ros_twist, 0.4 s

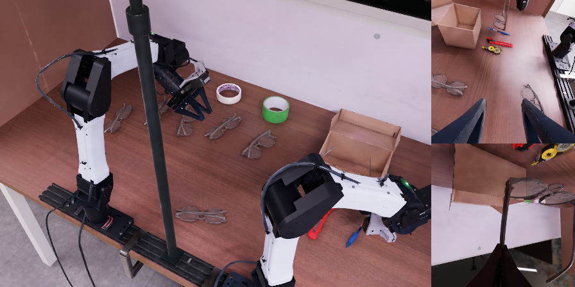R 326 -365 194, 73 49 -48, -56 83 0, 3. L 313 93 236, -4 -85 -53, -98 -8 20, 40. Camera -430 -374 1021, 60 35 -72, 50 -87 0

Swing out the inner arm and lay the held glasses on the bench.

right_twist: {linear: {x: -0.014, y: -0.137, z: -0.027}, angular: {x: 0.13, y: 0.21, z: -0.30}}
right_gripper: {position: 0.000}
left_twist: {linear: {x: 0.000, y: 0.007, z: 0.006}, angular: {x: 0.00, y: 0.00, z: 0.00}}
left_gripper: {position: 0.040}
